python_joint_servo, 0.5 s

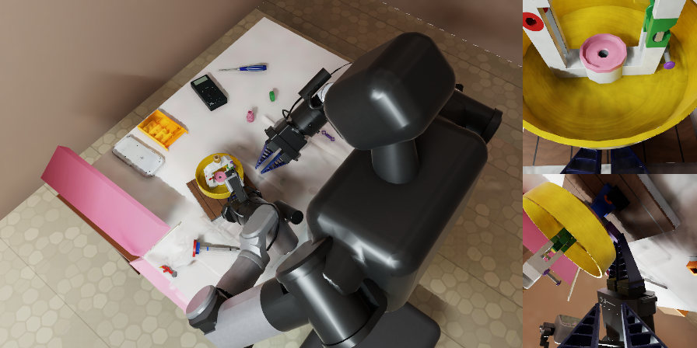R joints -15 -48 22 -108 -93 50 -19, 346 -62 130, 28 79 -55, -73 -19 -65, 21. L joints -36 35 -73 -110 -17 67 11, 389 26 34, 76 -23 -61, -30 -95 -1, 10. Camera -42 415 1153, 32 -39 -86, -78 -62 -1
right.servo_j([-0.261, -0.838, 0.390, -1.884, -1.620, 0.870, -0.337])
right.gripper.move(0.021)
left.servo_j([-0.626, 0.610, -1.282, -1.916, -0.298, 1.170, 0.187])
left.gripper.move(0.010)

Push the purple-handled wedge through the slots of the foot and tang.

right.gripper.move(0.020)
left.servo_j([-0.630, 0.606, -1.282, -1.908, -0.299, 1.168, 0.186])
left.gripper.move(0.000)
